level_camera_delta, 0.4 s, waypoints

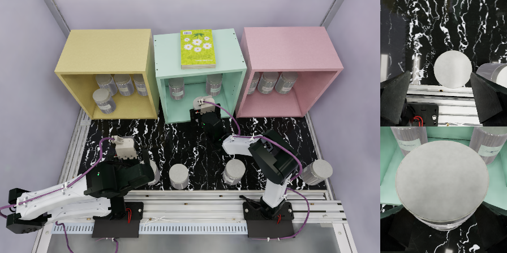R 48 856 562, -20 24 95, 98 -3 22, 81. L -211 791 283, 0 63 78, 100 -5 5, 87. Camera 974, -1 87 49, 100 1 0

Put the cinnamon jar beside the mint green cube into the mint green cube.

R486501589492510500469 L528521457498494498501
